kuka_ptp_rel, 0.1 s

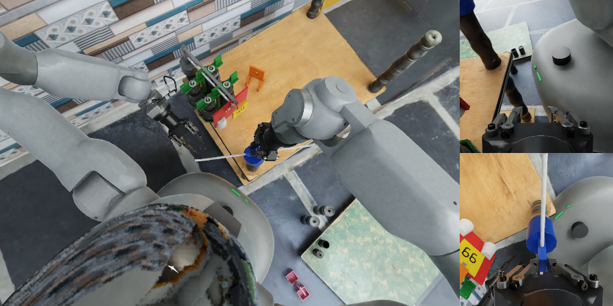R joints 65 67 -73 106 -125 26 72, 277 64 595, -22 21 -95, -68 -73 0, 12. L joints 55 20 23 -120 -25 -34 29, 213 231 385, 3 -75 -66, -95 17 -24, 39. Camera 128 8 1257, 16 14 -98, 67 -75 0

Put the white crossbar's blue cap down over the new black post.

R: PTP_REL {A1 0.01, A2 -0.85, A3 -1.42, A4 -0.51, A5 1.48, A6 -2.28, A7 -0.34}
R: GRIP(0.0)
L: GRIP(40.1)
